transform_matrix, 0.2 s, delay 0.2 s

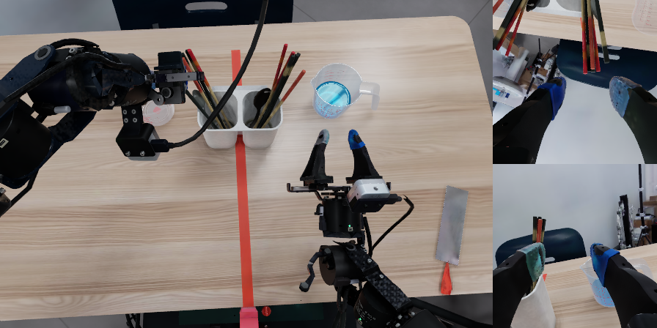R 344 -149 200, 98 -3 21, 2 -98 -21, 39. L 412 99 265, 46 -30 -83, 13 95 -28, 39. Camera 140 7 754, 28 -2 -96, -5 -100 1
right matrix: -0.216 0.015 0.976 0.344 -0.212 -0.977 -0.032 -0.149 0.953 -0.213 0.214 0.200; gripper: 0.039
left matrix: -0.878 0.129 0.462 0.412 -0.021 0.952 -0.304 0.099 -0.479 -0.277 -0.833 0.265; gripper: 0.039

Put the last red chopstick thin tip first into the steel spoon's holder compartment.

right matrix: -0.216 0.016 0.976 0.344 -0.211 -0.977 -0.031 -0.149 0.953 -0.213 0.215 0.200; gripper: 0.040
left matrix: -0.878 0.126 0.461 0.406 -0.023 0.952 -0.304 0.102 -0.477 -0.278 -0.834 0.267; gripper: 0.040
